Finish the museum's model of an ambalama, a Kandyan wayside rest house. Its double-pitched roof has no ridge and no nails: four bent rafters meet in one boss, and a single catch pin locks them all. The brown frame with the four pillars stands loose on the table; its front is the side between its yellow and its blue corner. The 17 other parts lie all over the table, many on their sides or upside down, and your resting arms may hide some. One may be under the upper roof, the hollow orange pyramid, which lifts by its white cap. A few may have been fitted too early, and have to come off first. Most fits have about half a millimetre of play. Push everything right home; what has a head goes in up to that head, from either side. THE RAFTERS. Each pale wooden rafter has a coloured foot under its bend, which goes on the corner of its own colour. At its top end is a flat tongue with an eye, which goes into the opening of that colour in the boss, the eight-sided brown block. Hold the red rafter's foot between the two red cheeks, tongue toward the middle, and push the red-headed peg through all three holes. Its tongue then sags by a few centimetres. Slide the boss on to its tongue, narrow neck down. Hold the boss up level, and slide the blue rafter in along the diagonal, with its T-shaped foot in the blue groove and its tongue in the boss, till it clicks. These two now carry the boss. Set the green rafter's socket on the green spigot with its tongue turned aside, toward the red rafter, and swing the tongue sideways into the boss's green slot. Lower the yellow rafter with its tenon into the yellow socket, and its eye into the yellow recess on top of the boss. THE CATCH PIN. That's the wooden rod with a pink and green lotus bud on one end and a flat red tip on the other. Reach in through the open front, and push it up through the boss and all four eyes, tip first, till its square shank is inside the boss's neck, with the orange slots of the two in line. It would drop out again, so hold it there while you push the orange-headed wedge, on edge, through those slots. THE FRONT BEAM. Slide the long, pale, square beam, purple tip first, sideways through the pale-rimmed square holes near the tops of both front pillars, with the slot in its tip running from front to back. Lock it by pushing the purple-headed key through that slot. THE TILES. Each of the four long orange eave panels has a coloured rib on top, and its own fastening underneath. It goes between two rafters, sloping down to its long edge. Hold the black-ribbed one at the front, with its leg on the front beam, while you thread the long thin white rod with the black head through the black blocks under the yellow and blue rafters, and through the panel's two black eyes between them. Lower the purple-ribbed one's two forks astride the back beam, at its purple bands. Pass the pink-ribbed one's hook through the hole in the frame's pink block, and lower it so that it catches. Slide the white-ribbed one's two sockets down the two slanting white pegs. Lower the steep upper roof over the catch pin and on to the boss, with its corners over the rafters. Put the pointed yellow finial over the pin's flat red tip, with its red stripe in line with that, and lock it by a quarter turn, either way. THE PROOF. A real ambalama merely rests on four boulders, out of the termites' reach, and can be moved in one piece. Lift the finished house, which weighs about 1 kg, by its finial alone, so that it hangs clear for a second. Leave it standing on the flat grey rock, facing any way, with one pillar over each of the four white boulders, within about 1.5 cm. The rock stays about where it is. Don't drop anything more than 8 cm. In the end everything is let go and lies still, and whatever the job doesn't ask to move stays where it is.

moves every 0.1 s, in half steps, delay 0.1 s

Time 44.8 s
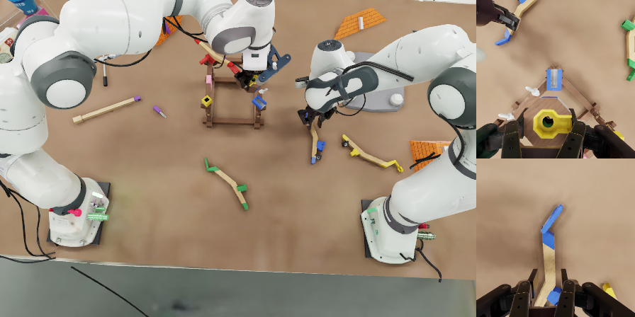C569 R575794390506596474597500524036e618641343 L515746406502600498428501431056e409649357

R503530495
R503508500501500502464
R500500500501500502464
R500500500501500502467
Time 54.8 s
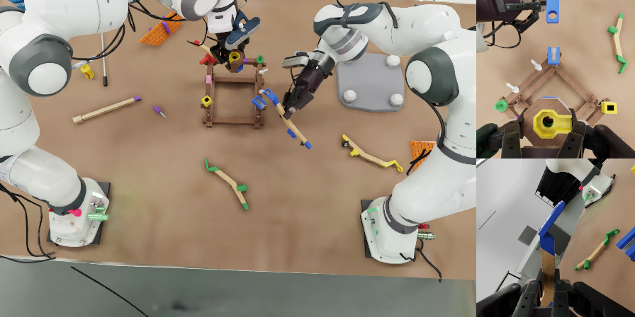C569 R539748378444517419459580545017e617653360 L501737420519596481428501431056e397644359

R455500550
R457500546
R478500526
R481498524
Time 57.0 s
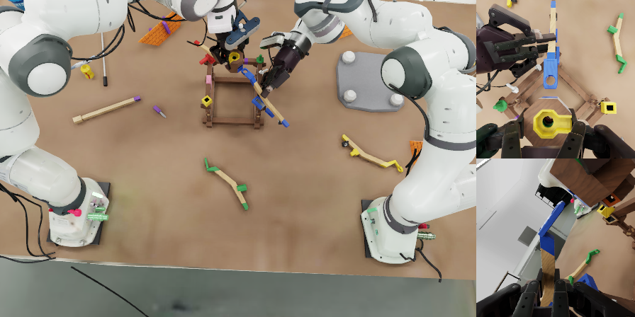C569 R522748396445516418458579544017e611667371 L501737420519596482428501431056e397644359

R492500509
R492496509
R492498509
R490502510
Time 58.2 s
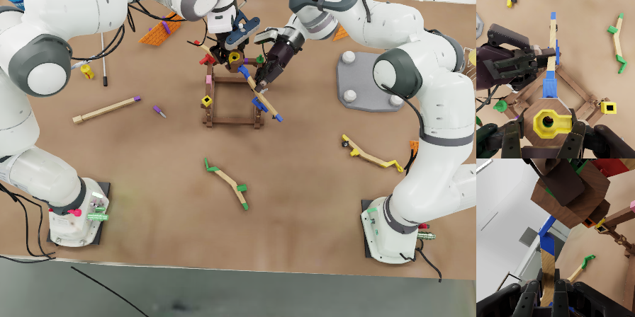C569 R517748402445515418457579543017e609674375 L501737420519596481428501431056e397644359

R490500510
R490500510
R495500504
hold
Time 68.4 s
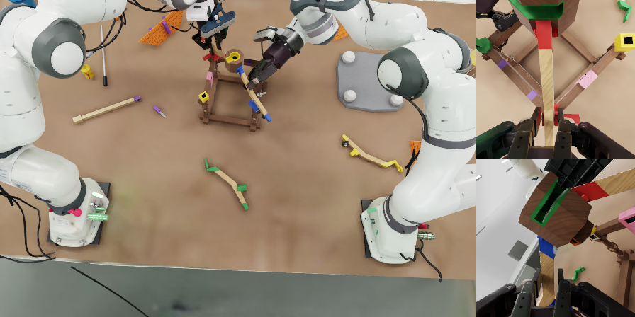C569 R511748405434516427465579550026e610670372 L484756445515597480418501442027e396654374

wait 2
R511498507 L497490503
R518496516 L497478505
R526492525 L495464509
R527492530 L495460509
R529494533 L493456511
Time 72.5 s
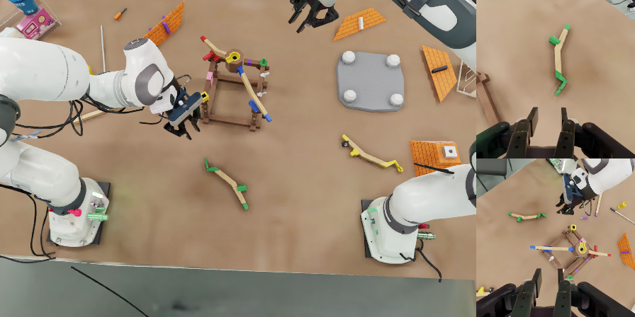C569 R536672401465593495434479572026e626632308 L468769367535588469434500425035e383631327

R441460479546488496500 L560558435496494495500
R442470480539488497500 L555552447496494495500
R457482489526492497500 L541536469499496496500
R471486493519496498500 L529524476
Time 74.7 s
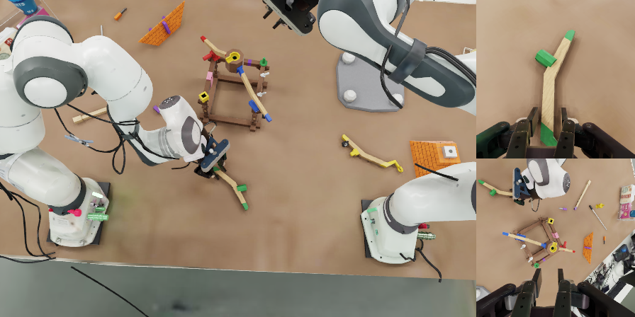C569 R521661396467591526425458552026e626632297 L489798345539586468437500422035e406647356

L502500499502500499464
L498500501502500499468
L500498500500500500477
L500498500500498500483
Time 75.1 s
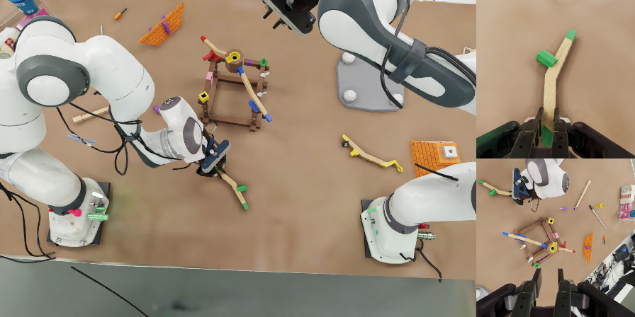C569 R521661396467591526425458552026e626632297 L490798345539586468437501423017e407648357

L500498500500498500483
L500498500500500500483
hold
hold
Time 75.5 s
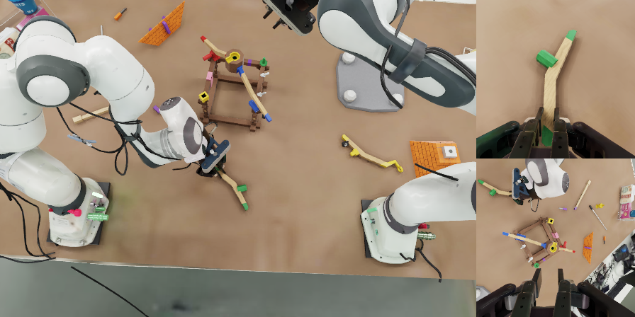C569 R521661396467591526425458552026e626632297 L490798345539586468437500422016e407648357

hold
hold
L500488500
L500478500
L497460500
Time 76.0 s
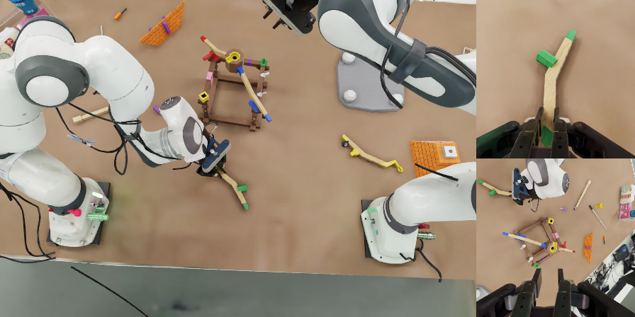C569 R521661396467591526425458552026e626632297 L490797345540586468437500422016e406646355

L497450500
L497440500
L496436498
L496462498
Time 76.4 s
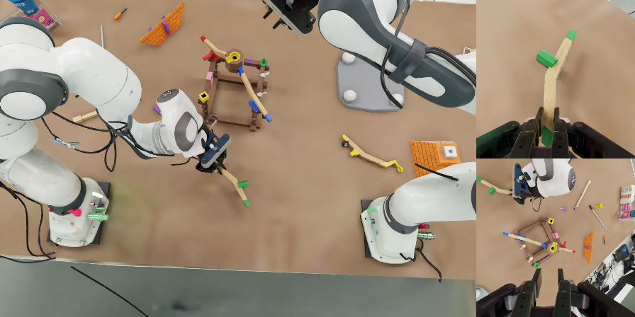C569 R521661396467591526425458552026e626632297 L490786345540586468437501422016e401640346

L497490500
L498508501
L501504504
L503498500
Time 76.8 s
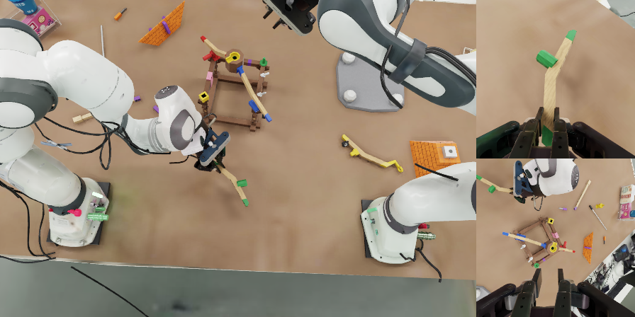C569 R521661396467591526425458552026e626632297 L489783345539586468437500422016e398637342

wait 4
R497508503 L502488509495492497490
R495516504 L502476519488486495490
R488526507 L506450536474478490490
R485532510 L511434548466468487490
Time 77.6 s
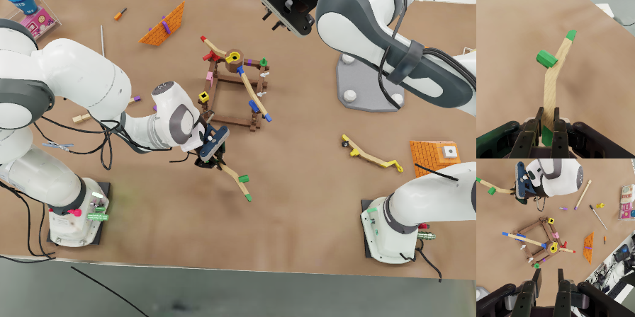C569 R521664396467591526425458552026e626632297 L490780347544583466444496418016e396636341

R486526509 L514420555462464485490
R491516508501502502500 L514420548462466485490
R495502504 L515412547462466485490
L515408553462464485490
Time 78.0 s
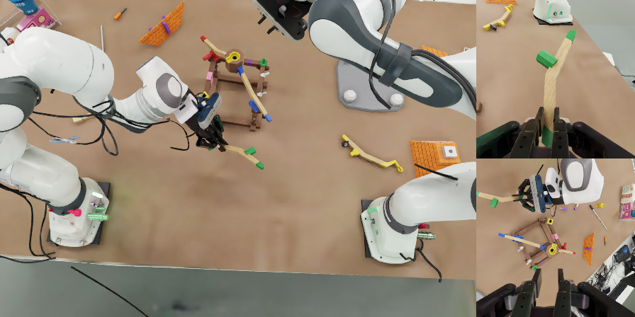C569 R518668398466590526426457552026e626632298 L494763359562567459466476409016e389633337

L515402550463464486490
L515398550463466486490
L514394548463466486490
L511390551463466486490
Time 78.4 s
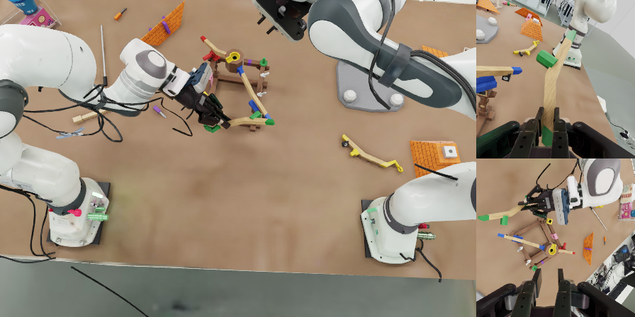C569 R518668398466590526426457552026e626632298 L497742370579548462487453413016e384631330

L508386548466466487490
L504386543466466487490
L501386538467468488490
L498386538467468488490
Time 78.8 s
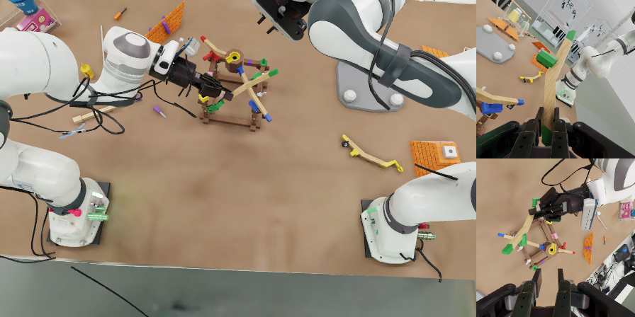C569 R518668398466590526426457552026e626632298 L499718380591531473502432427016e379630319

L497398531471472490490
L495414522477478491490
L494442515482484494490
L496458514489488496490
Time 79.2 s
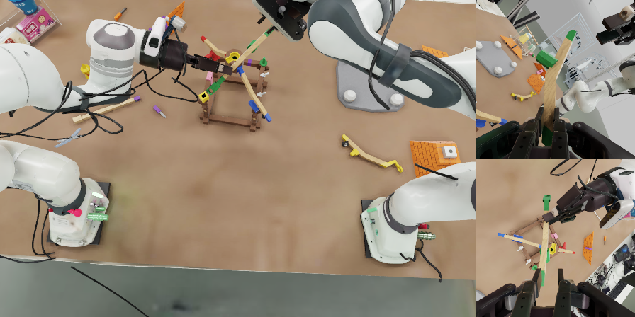C569 R518668398466590526426457552026e626632298 L498697387597520486509418443016e375631307

L498484504494494499490
L498496501
hold
hold
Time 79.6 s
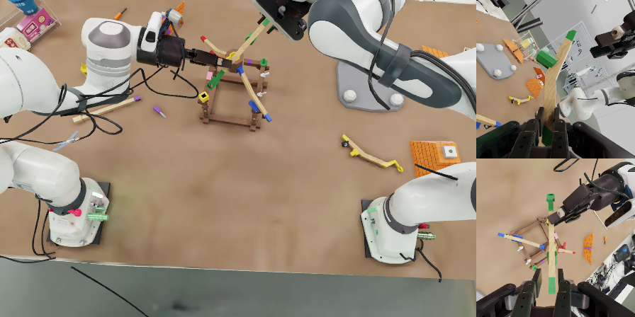C569 R518668398466590526426457552026e626632298 L498694388598519489510416447016e373631304

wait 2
R495516507
R487532513
R484542518500498500500
R486536517
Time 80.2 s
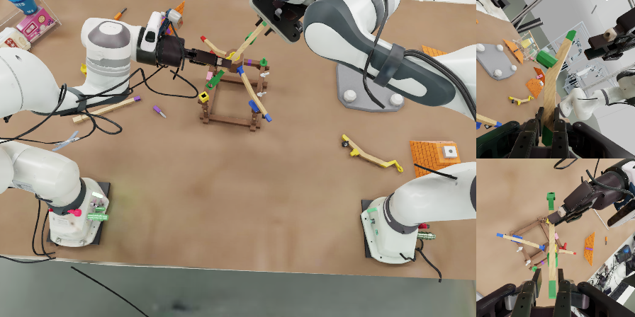C569 R517671399466591526426458552026e625632299 L498694388598519489511416447016e373631304

R494516508
R494516505
R494520505
R494522508
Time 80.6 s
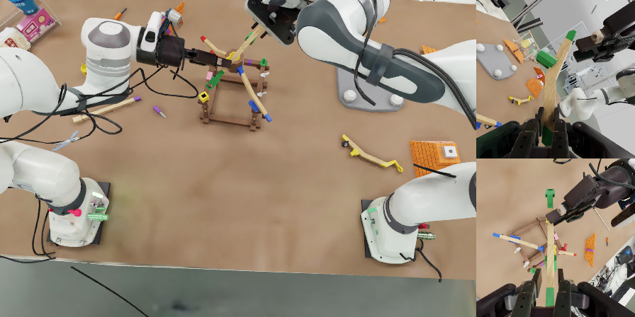C569 R515677401466591525425458552026e624632301 L498694388598519489510416447016e373631304

R494516505
R494510502
R494512502
R495514504
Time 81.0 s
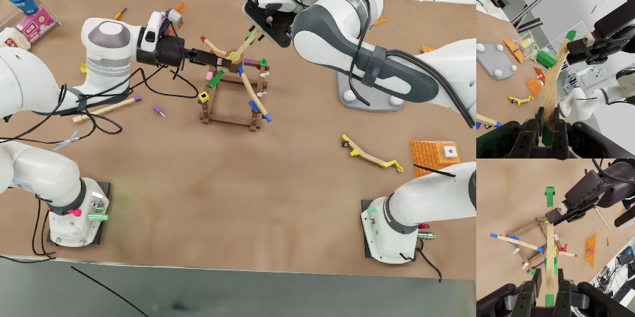C569 R514680402466591525425458552026e624632302 L498694388598519489510416447016e373631304

R497514505
R495512504
R497508503500500500473
R498502501500500500473
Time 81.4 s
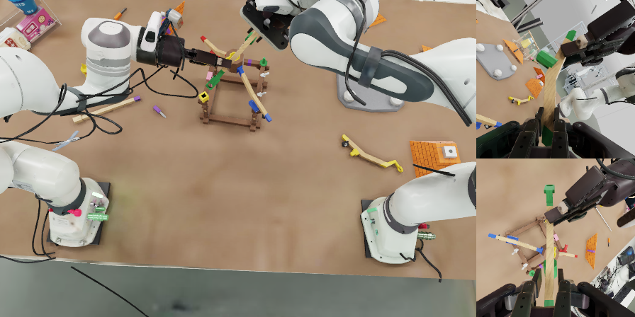C569 R513683403466591525425458552025e623632303 L498694388598519489510416447016e373631304

R500500500500500500476
R500500500500500500486
R500500500500500500488
R500500500500500500488
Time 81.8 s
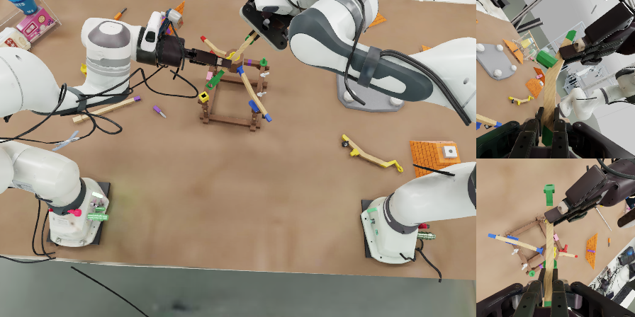C569 R513683403466591525425458552012e623632304 L498694388598519489510416447016e373631305

R500500500500500500488
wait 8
L500500500500500500514
L500500500500500500514
L500500500500500500514
L500500500500500500506
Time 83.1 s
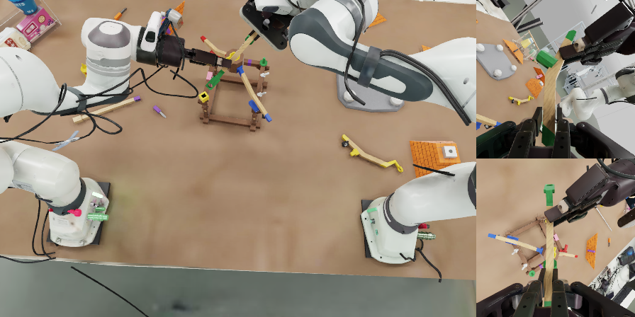C569 R513683403466591525425458552012e623632304 L498694388598519489510416447027e373631304

hold
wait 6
L478496502
L458492506
L433486506
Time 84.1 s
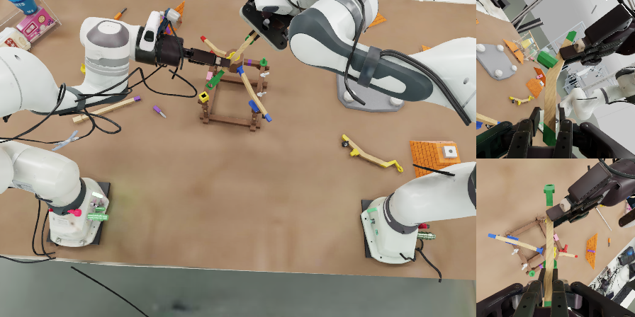C569 R513683403466591525425458552012e623632304 L496694388598519489511416447030e373632303

L426486504
L433488503
L446490503
L473494502
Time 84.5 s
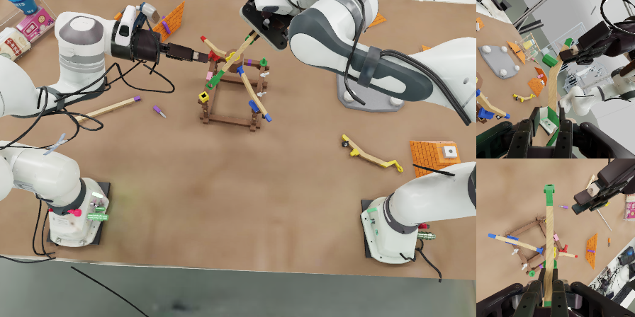C569 R513683403466591525425458552012e623632304 L482691390598519489510416447030e369633297

L492498499
hold
hold
hold
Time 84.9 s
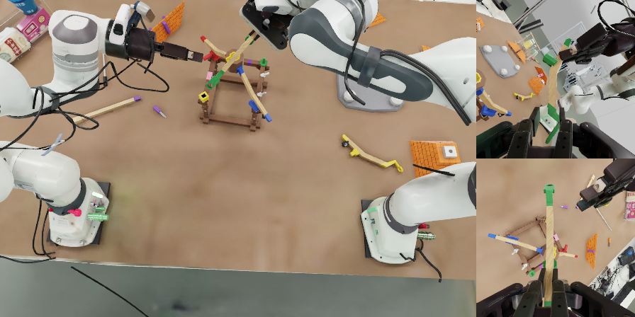C569 R513683403466591525425458552012e623632304 L480691390598519489510416447030e369634296

hold
R503512510491502502490
R507524521484504506490
R510548544466508512490
R514562555457512517490
R517572561454512520490
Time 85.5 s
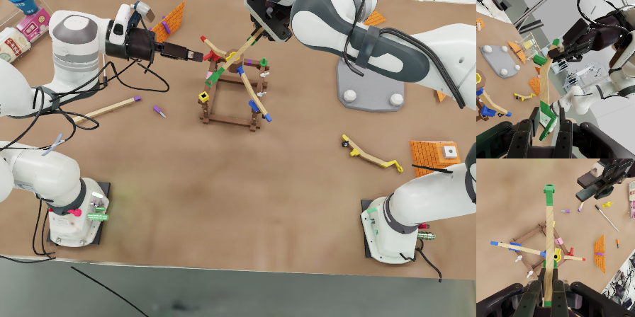C569 R515690409462592511431464563012e622633311 L480691390598519489510416447030e369634296

R517572556457514523490
R519574549456516526490
R523578553459518529490
R524584555462520529490
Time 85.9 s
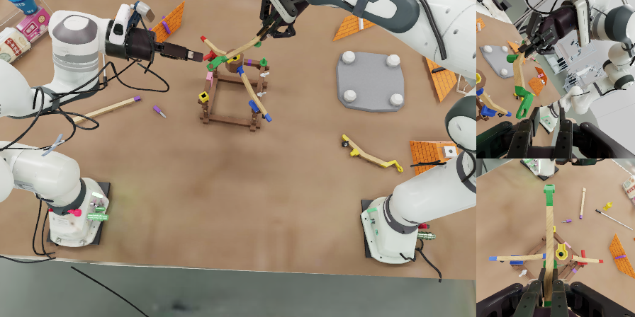C569 R520707421447584487445478581012e620636328 L480691390598519489510416447030e369634296

R524586555464522529490
R528586552469524531490
R532588554470526533490
R528586547476522527490
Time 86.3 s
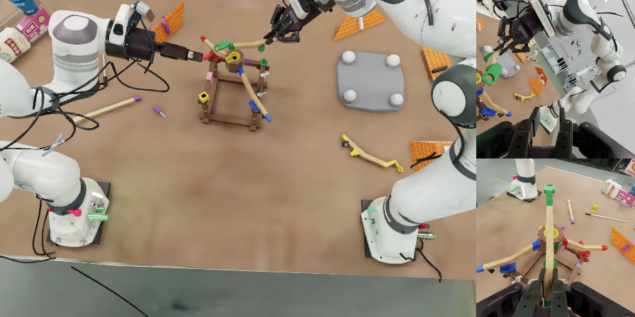C569 R526726433428566478464492593012e621641344 L480691390598519489510416447030e369634296

R522582539482518522490
R509562524489512515490
R506552516495508509490
R502532509
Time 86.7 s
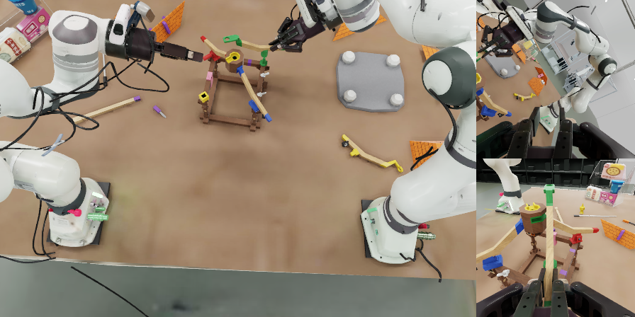C569 R531743440417552479476500597012e622648355 L480691390598519489510416447030e369634296

R499520506
R500506503
hold
hold
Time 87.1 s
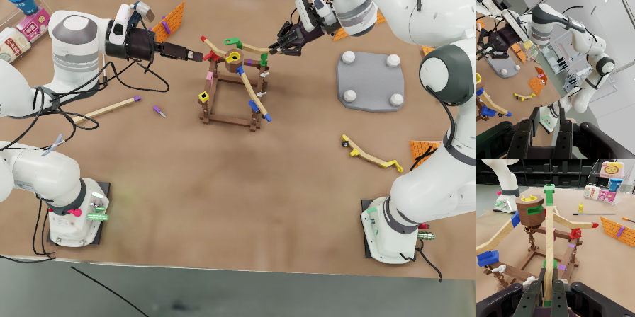C569 R531747440417552480477501597012e622650357 L480691390598519489510416447030e369634296

hold
hold
hold
hold
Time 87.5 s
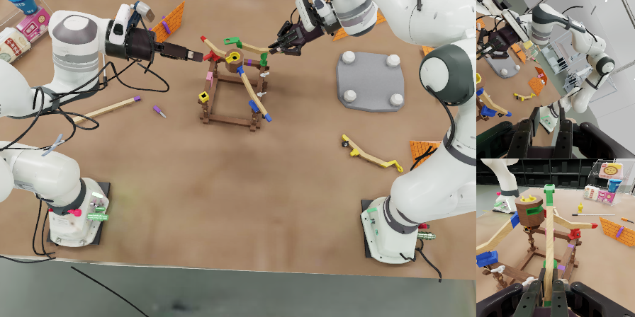C569 R531747441416551480477500597012e623650358 L480691390598519489510416447030e369634296

R503500503
R507500505
R504500505
R501500502
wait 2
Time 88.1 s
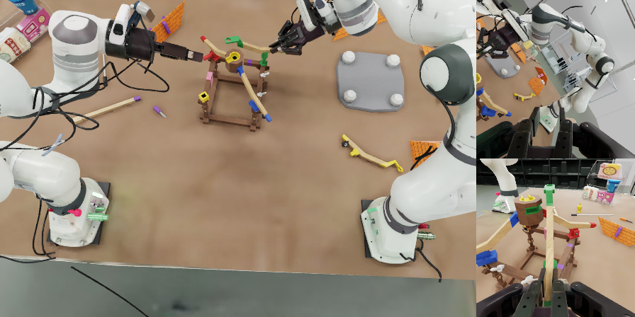C569 R532747441416551480477500597012e623650358 L480691390598519489510416447030e369634296

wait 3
R501506502
R501514502
R500512500
R500512500
R498510501
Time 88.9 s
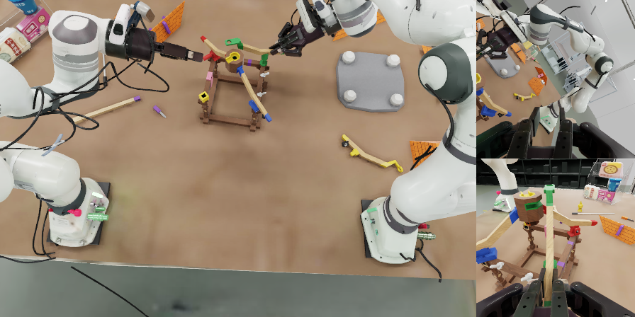C569 R532749441416551480477501597012e623651359 L480691390598519489510416447030e369634296

R500510500
R500512500
R500512500
R500512500
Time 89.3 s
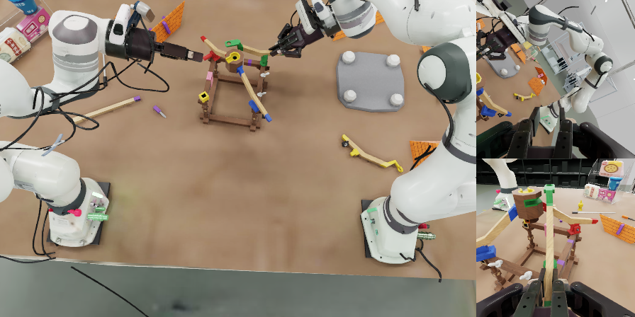C569 R532751441417551480477500597012e623651360 L480691390598519489510416447030e369634296

R498512501
R498512501
R498510501
R498512501
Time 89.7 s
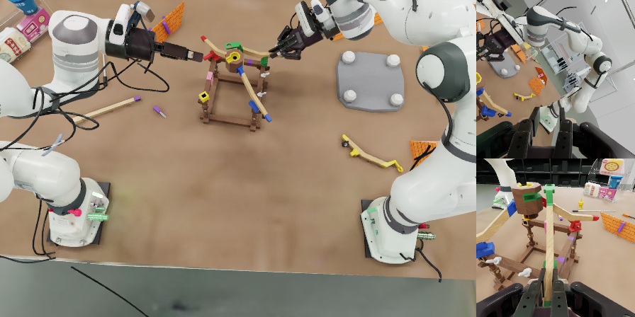C569 R532754441417551480477501597012e623652361 L480691390598519489510416447030e369634296

R498512501
R498510501
R498504501
hold
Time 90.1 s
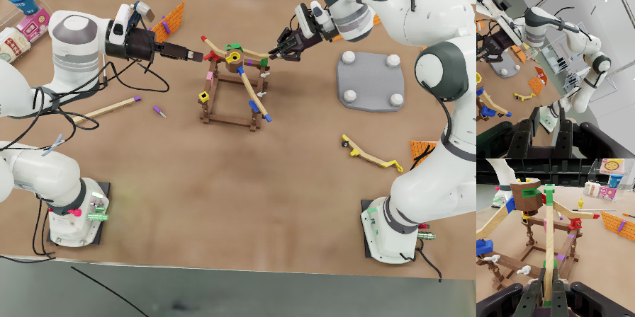C569 R532755441416551480477500597012e622653362 L480691390598519489510416447030e369634296

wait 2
R500502500502502499490
R502500499
R502500499503496497490
R501500502502488499490
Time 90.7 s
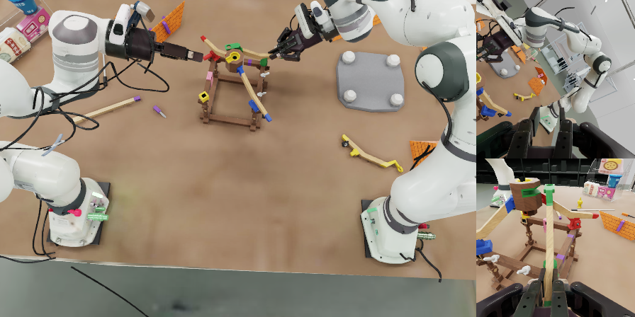C569 R532755441417552481477499597012e622653362 L480691390598519489510416447030e369634296

R501500502499484498490
R501500502497484500490
R501500502499484498490
R501500502499484498490
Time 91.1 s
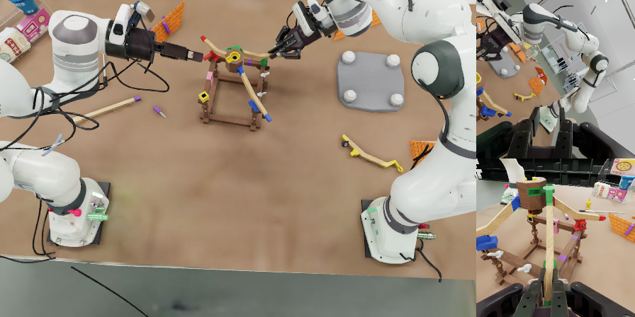C569 R532755442419552473467499595012e622656365 L480691390598519489510416447030e369634296

R501500502499484498490
R501500502500484500490
R501500502499484498490
R501500502499484498490
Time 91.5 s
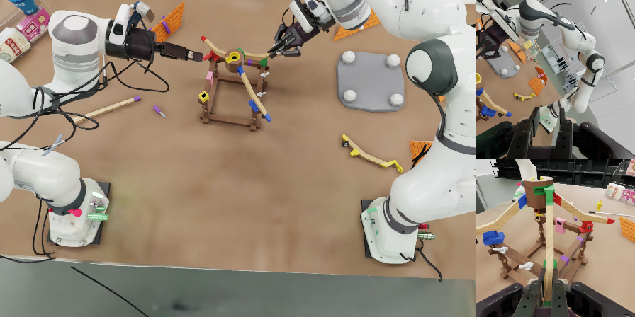C569 R531755442422552464457499590012e622661369 L480691390598519489510416447030e369634296

R501500502499484498490
R501500502499484498490
R500500500499484498490
R500500500499484498490
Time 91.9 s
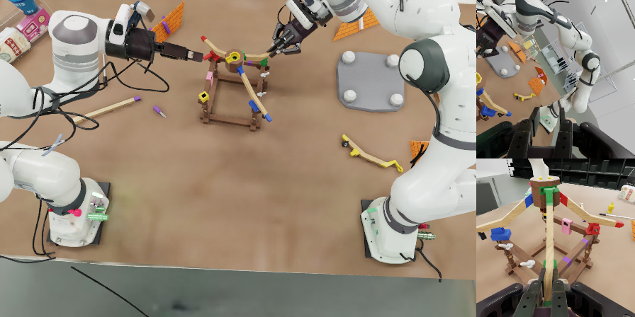C569 R531755443426552457449499586012e621665372 L480691390598519489510416447030e369634296

R500500500499490498490
hold
hold
hold
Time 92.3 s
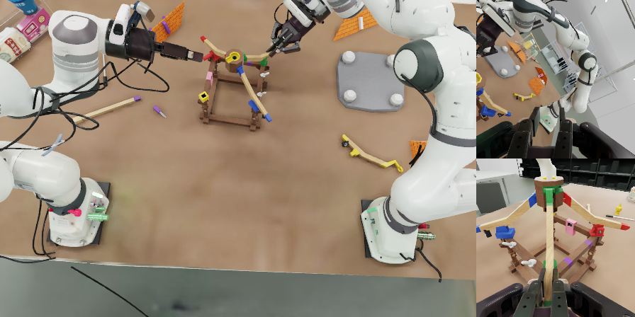C569 R531755443429551451443499582012e620669375 L480691390598519489510416447030e369634296

R503500497
hold
R503500497
R503500497
R503500497
R503500497
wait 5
R500500500500500500514
R500500500500500500510
R500500500500500500510
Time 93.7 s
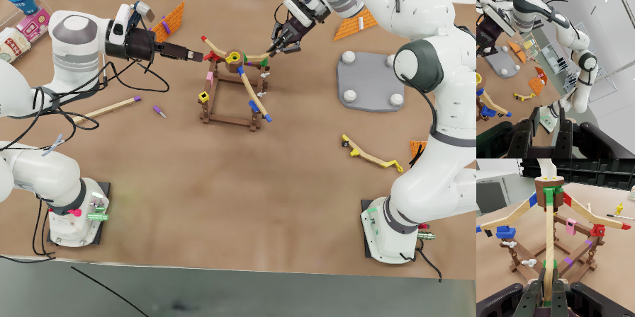C569 R531756442430552451443500582016e620669375 L480691390598519489510416447030e369634296

R498496504
R498496504
hold
hold
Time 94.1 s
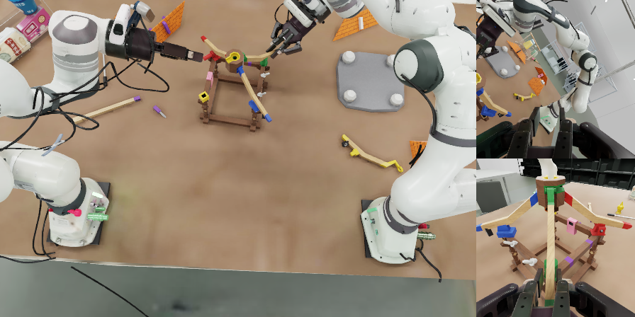C569 R531756443430552451443500582022e620669375 L480691390598519489510416447030e369634296

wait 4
R508494506
R515488511
R525480518
R528480518
R533478522
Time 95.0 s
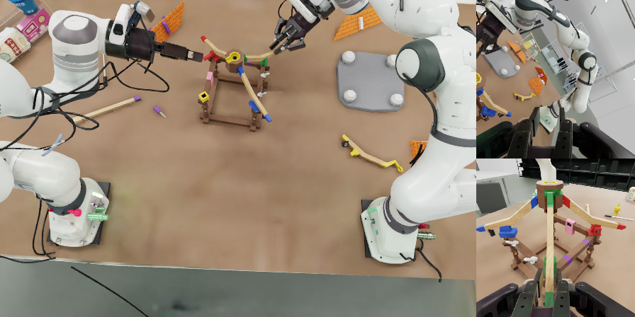C569 R534753445429552452443499582022e621669375 L480691390598519489510416447030e369634296

R536476522
R537474524
R533476522
R517490512
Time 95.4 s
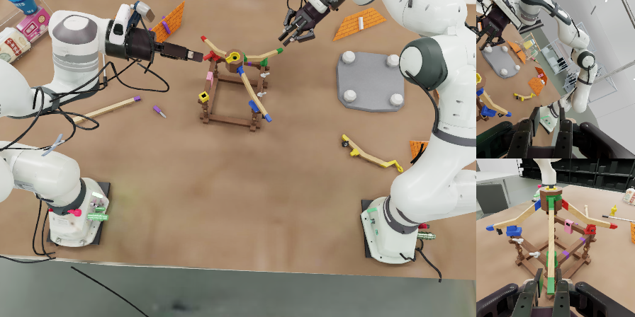C569 R542747450429552452443499582022e624670376 L480691390598519489510416447030e369634296

R504500502
R496504498
hold
hold
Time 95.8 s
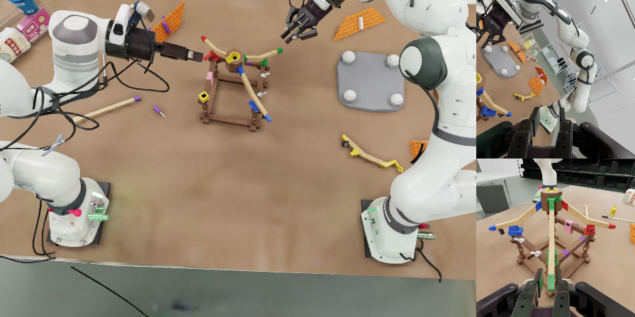C569 R543746451429551451443500582022e625670376 L480691390598519489510416447030e369634296

hold
R522506498500508490513 L502500493493506501500
R540508495499514483513 L505498488487510503500
R577512483497524471510 L513502481475520508500
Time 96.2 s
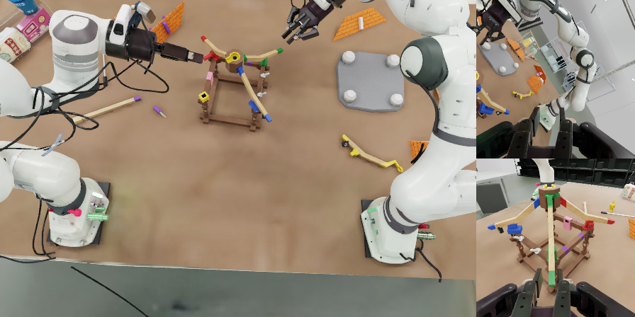C569 R546747452430554454446503584029e625668374 L480691389597519486510414449030e369633297

R600520477495534463500 L518504475465526511500
R611528465497538458500 L518520472462528513500
R607528454496538457500 L517530473463526515500
R600530446494538455500 L519546469464526519500
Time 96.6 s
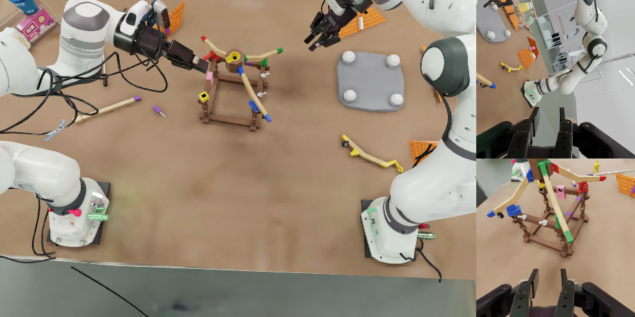C569 R565751448436569466468516593035e628654363 L483692383592520467509406468030e371631307

R600530442494538455500 L521554472465526524500
R595532433496538457500 L521568472466526525500
R592532427496538457500 L520576474469524525500
R582534417496536457500 L516576479475520523500
